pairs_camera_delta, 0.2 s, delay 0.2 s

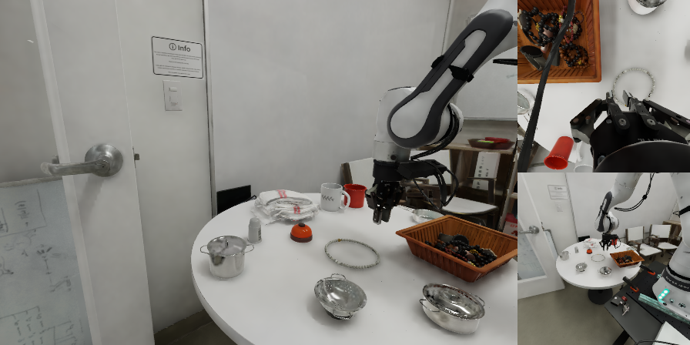R 339 127 723, -2 97 24, -90 9 -43, 25. Camera 403, 1 -97 -25

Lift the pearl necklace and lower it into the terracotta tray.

position x=-11 y=+33 z=+24 rotation rx=+0.2 ry=+2.3 rz=+0.0 grip=+1
